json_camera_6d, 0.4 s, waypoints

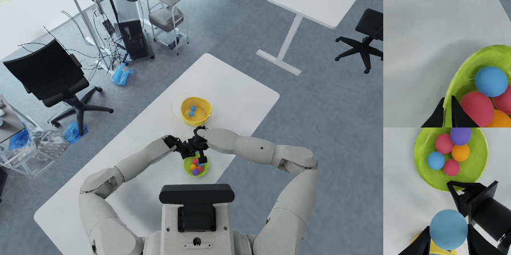R 32 114 1206, -5 38 92, -98 17 -12, 38. L 12 168 1363, 63 41 66, 33 63 -70, 7. Camera 1322, 0 -47 -88
{"right": {"position": [0.032, 0.114, 1.206], "rotation": [0.197, 0.910, -0.365, -0.979, 0.165, -0.116], "gripper": 0.038}, "left": {"position": [0.012, 0.168, 1.363], "rotation": [0.702, -0.663, -0.260, 0.335, 0.629, -0.701], "gripper": 0.007}}

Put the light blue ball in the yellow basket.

{"right": {"position": [0.047, 0.036, 1.223], "rotation": [-0.238, 0.909, -0.342, -0.959, -0.276, -0.069], "gripper": 0.034}, "left": {"position": [0.012, 0.170, 1.363], "rotation": [0.704, -0.660, -0.261, 0.332, 0.631, -0.701], "gripper": 0.000}}
